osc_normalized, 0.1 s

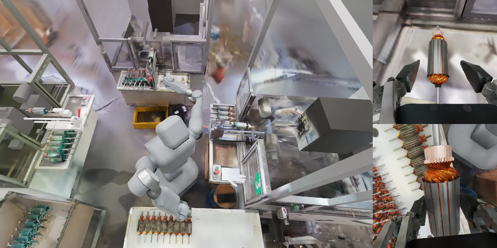R 340 -204 395, -2 -2 -100, -61 79 0, 53. L -786 506 377, -63 39 -67, 56 83 -4, 71. Camera 440 -235 1852, -39 32 -86, 63 78 0

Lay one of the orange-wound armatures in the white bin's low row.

[0.179, 0.077, -0.016, 0.026, -0.073, -0.103, 0.74, 0.000, 0.000, 0.000, 0.000, 0.000, 0.000, -0.63]
